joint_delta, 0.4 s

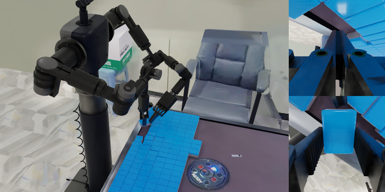R joints -19 94 5 -81 71 94 43, 341 -41 71, -1 -1 -100, 65 -76 0, 36. L joints -124 -87 142 -77 -78 83 -106, 378 -6 62, -44 -65 -62, 83 -56 0, 0. Camera 872 -1473 1293, -28 78 -56, 94 34 0

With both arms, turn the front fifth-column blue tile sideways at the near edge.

R521503474503519479202489 L514516501472498502497500
